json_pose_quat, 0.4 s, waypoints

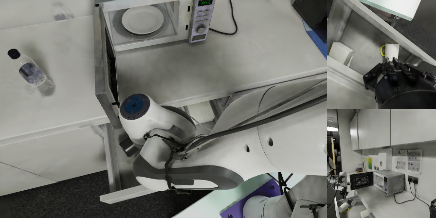R 369 232 386, -6 -7 -100, -31 95 -4, 19. Camera 170 305 1118, 40 -23 -89, -50 -86 -1
{"arm": {"position": [0.369, 0.232, 0.386], "rotation": [0.035, 0.155, -0.987, 0.028], "gripper": 0.019}}

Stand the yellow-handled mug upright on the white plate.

{"arm": {"position": [0.361, 0.248, 0.375], "rotation": [0.044, 0.148, -0.988, 0.008]}}
